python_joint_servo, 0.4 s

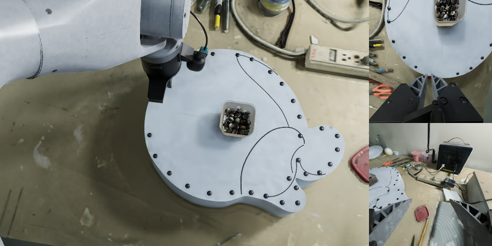R joints 12 34 -11 -119 65 33 31, 354 -414 210, 77 27 -58, 35 -94 4, 82. L joints 133 76 -121 -95 -78 32 -48, 419 97 160, 3 -1 -100, -100 -3 -3, 8. Camera 118 4 852, 31 5 -95, 16 -99 0
right.servo_j([0.204, 0.597, -0.191, -2.076, 1.132, 0.575, 0.541])
right.gripper.move(0.082)
left.servo_j([2.313, 1.330, -2.112, -1.652, -1.366, 0.550, -0.835])
left.gripper.move(0.008)

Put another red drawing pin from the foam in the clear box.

left.servo_j([2.393, 1.654, -2.363, -1.521, -1.575, 0.752, -0.780])
left.gripper.move(0.002)
